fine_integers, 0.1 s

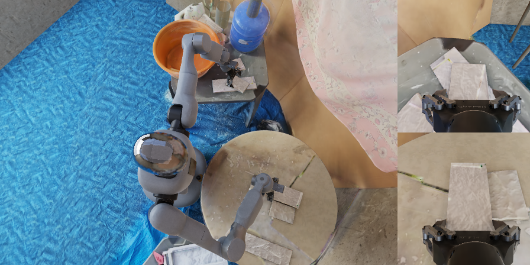R 602 -20 85, 50 -8 -86, -17 -98 -1, 99. L 275 685 41, 50 -9 -86, -34 -93 -10, 102. Camera 133 -81 1532, -4 23 -97, 98 18 0
60226,-1952,8489,29843,-2658,8045,9880,27520,68524,4137,-29676,5690,-8276,10180

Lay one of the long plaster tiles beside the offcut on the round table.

60806,-1043,7583,29791,-2794,8085,7928,27521,68510,4126,-29673,5689,-8275,10180
